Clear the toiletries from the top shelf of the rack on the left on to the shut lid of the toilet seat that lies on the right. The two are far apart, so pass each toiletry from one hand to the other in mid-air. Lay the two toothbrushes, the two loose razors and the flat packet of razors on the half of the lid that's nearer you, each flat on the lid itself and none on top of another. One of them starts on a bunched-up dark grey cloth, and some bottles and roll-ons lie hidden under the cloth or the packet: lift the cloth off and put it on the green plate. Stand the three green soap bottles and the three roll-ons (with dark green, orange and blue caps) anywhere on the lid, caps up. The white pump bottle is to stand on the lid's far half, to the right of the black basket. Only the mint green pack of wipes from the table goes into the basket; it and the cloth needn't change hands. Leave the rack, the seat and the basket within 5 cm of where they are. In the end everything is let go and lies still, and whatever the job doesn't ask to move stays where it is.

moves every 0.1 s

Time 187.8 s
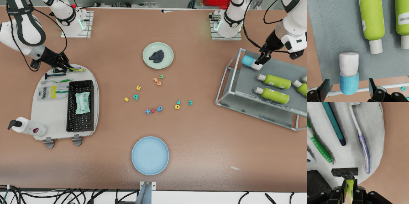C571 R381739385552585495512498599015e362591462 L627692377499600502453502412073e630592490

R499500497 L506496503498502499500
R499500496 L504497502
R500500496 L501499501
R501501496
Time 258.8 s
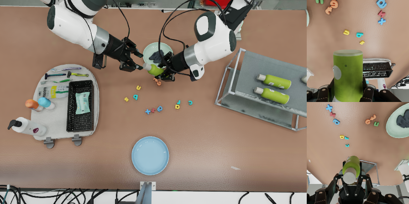C571 R487672356571570499501499600058e376594453 L502693357430571501499501400047e608597445

R498499501 L502500502
R499499501 L502501503
R499499502 L502501503
R499499502 L501501503
R499499502 L501501502
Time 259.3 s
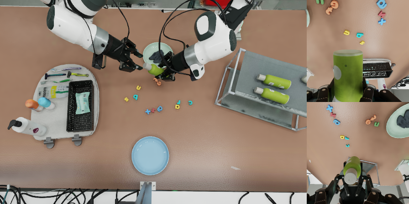C571 R487672356571570499502499600058e376594453 L502693357430571501499501400047e608597445

R499499502
R499499502
R499499502
R499499502
R505506501
R509512501
R512516500
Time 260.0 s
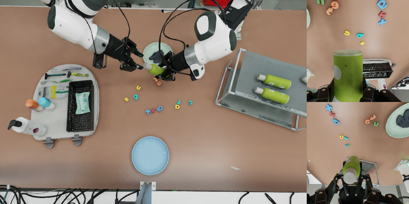C571 R488672357571570500501499600058e376594452 L502693358430571501499501400047e608597445

R511516498
R511517497
R511516496
R512514496
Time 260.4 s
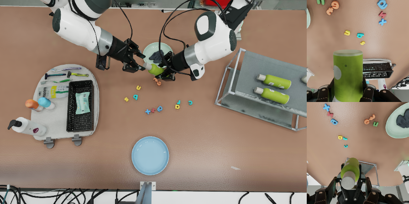C571 R490675357571571500501498600058e377595451 L502693358430571502499501400047e608597445

R513513496
R513512496
R514512495
R513511495
